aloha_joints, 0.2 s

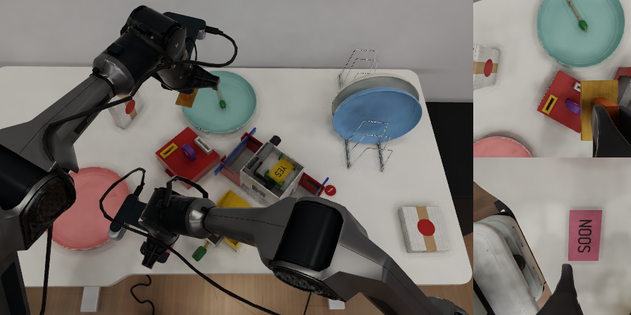R joints 65 136 -95 -3 43 0, 197 135 68, 6 13 -99, 92 -39 0, 56. L joints -29 119 -109 7 65 -16, 446 83 260, 31 -8 -95, -26 -97 0, 10. Camera -2 1 854, 44 -2 -90, -1 -100 2
[-0.511, 2.072, -1.899, 0.125, 1.131, -0.281, 0.10, 1.140, 2.378, -1.660, -0.059, 0.748, 0.008, 0.56]

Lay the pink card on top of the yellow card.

[-0.511, 2.072, -1.899, 0.125, 1.131, -0.281, 0.00, 1.145, 2.371, -1.669, -0.059, 0.743, 0.009, 0.56]
